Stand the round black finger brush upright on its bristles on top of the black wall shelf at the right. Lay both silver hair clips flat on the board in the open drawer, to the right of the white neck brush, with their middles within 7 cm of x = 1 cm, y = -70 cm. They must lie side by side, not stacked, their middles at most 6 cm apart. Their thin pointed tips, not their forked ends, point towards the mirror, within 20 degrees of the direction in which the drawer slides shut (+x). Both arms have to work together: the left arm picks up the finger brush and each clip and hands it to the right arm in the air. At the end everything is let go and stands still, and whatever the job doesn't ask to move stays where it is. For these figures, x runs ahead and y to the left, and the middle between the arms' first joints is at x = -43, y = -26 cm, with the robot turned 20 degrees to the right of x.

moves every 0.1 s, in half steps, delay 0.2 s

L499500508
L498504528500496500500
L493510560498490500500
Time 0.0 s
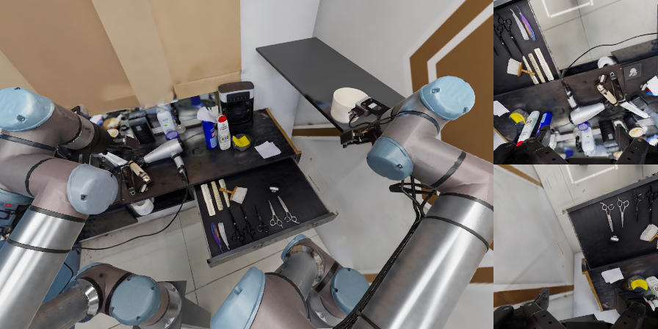C551 R587623371501587549400501500088 L403623365499587550400502495087

L487518597498484500500
L476530638496478499500
L463550674496474499500
L446574706496468499500
L426604729496464499500
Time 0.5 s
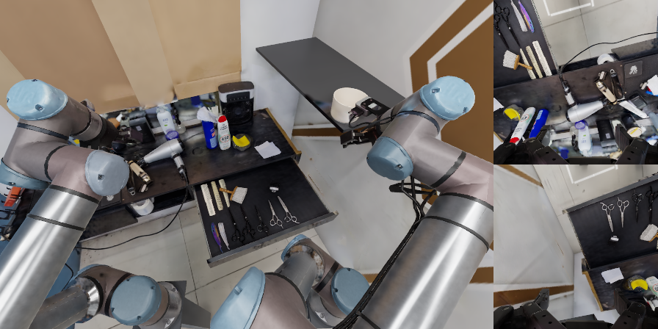C551 R587623371501587549400501500088 L401625375496587549401502489087

L437590682496472499500
L420616690496468499500
L401644693494466499500
L415620653496474499500
L394652662496470499500
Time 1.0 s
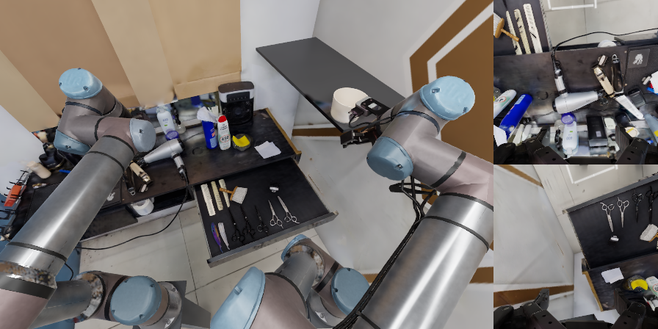C551 R587623371501587549400501500088 L392638405489588545404502473087

L376682661496468499500
L397652626496474499500
L379680625496472499500
L369700615496470499500
L393662587498476500500
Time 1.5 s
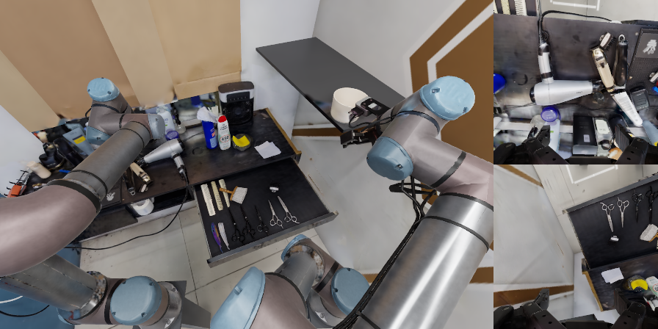C551 R587623371501587549400501500088 L377661429482590541409501458087

L384680579496476499500
L384684567496476499500
L384686557496476499500
L394670544498478500500
L418634530498484500500
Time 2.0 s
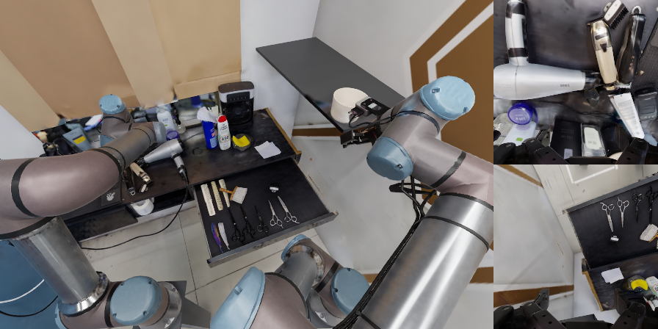C551 R587623371501587549400501500088 L360688443478590536415501447087

L445590518500488500500
L468552509500494500500
L483528505
L491512503
L494506501
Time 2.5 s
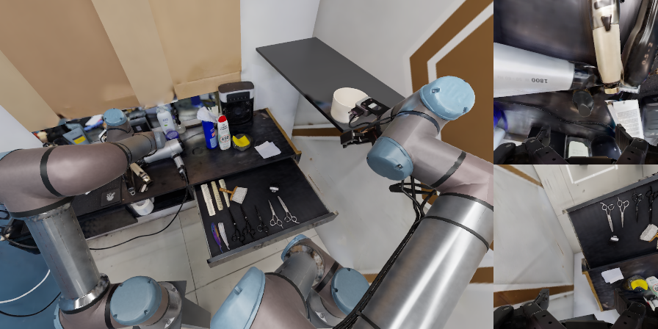C551 R587623371501587549400501500088 L349706447475591534420500440087

L496502501
hold
hold
hold
hold
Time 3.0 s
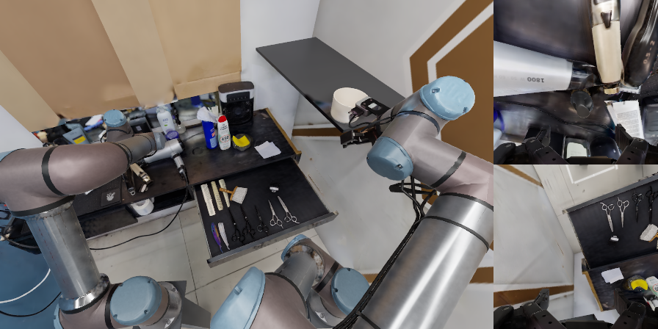C551 R587623371501587549400501500088 L348707447475591534420500440087

hold
L500506500500486500460
L500512498500472500460
L500518498500460500460
L500520498500452500490
L500522498500448500466
L498522498500446500480
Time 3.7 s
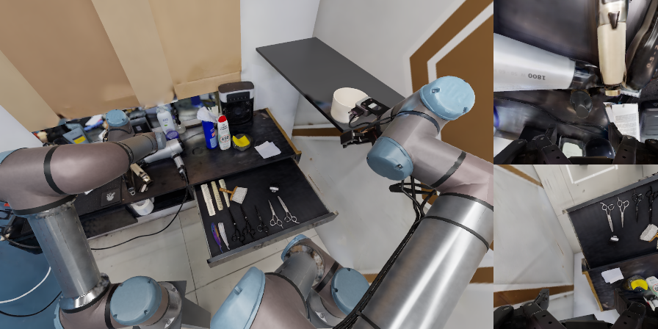C551 R587623371501587549400501500088 L347708447472591531426500433065

L500524498500444500491
L501524496500444500491
L500530498500458500500
L502536498500472500500
L502542498498484500500
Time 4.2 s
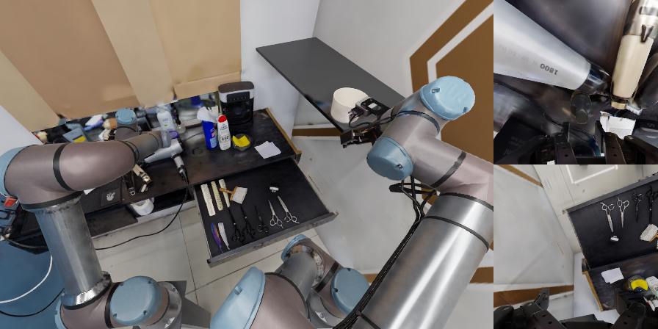C551 R587623371501587549400501500088 L347712447464591522448500415038

L502540500498492500500
L502536500
L502530500
L502520500500500500462
L502514500500500500462
